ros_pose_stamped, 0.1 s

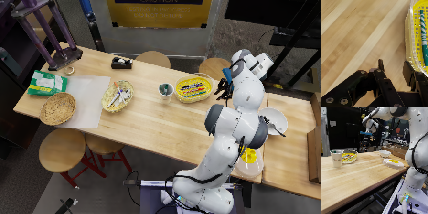R 549 -161 104, -14 55 -83, 97 24 0, 35. Camera -113 175 1202, 47 0 -88, 0 -100 0
pose: {position: {x: 0.5486, y: -0.1610, z: 0.1038}, orientation: {x: -0.589, y: -0.752, z: -0.181, w: 0.233}}
gripper: {position: 0.0354}

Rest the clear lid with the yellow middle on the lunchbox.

pose: {position: {x: 0.4997, y: -0.1716, z: 0.1064}, orientation: {x: -0.593, y: -0.758, z: -0.169, w: 0.215}}
gripper: {position: 0.0352}
